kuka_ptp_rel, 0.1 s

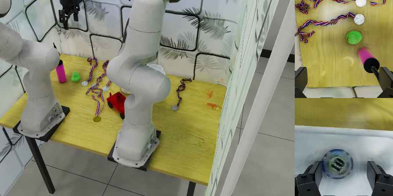R joints -15 13 27 -160 -36 170 151, 330 -101 23, -1 1 -100, -53 85 1, 53. L joints 0 -40 -1 -153 1 112 45, 329 231 315, -2 2 -100, -100 1 2, 85. Camera -766 -518 1025, 69 23 -68, 32 -95 1

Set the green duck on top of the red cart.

R: PTP_REL {A1 -4.56, A2 -3.35, A3 7.08, A4 -1.11, A5 10.12, A6 -1.45, A7 -7.39}
R: GRIP(53.3)
